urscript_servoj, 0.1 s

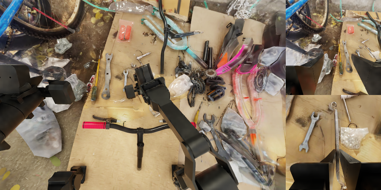R joints 24 109 71 -24 3 7, 413 -61 47, 45 13 -89, 27 -96 -1, 6. L joints 0 69 73 -43 0 1, 351 228 285, 77 0 -64, -1 -100 -1, 59. Camera 216 -35 637, 24 -4 -97, 0 -100 4
servoj([0.4146, 1.9028, 1.2412, -0.4274, 0.0591, 0.1233]) # right
rq_move(237) # right
servoj([0.0003, 1.2068, 1.2712, -0.7556, -0.0007, 0.0113]) # left
rq_move(81) # left

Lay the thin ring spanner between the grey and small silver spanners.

servoj([0.4459, 1.9548, 1.3372, -0.4850, 0.0837, 0.1847]) # right
rq_move(255) # right
rq_move(82) # left
